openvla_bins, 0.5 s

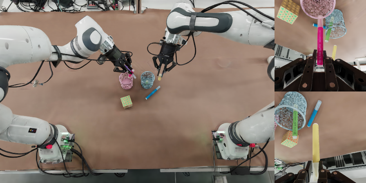R 129 -95 896, -23 88 43, 95 30 -12, 15. L -35 -116 912, 62 57 54, 48 -82 31, 14. Camera 1038, -1 -35 -94

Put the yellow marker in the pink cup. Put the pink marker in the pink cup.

129 128 128 128 128 128 1 119 137 172 128 128 128 1
